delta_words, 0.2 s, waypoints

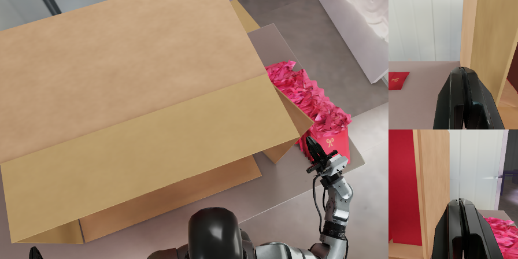R 335 860 288, -49 -22 84, 87 1 50, 0. L -422 857 -18, -34 -5 94, 94 -1 34, 0. Camera 1117, -1 94 35, 100 1 0

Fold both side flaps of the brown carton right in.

R left 16 up 10 away 23 tipaway 1 tipleft 1 L left 8 down 14 away 29 tipnear 2 cw 1
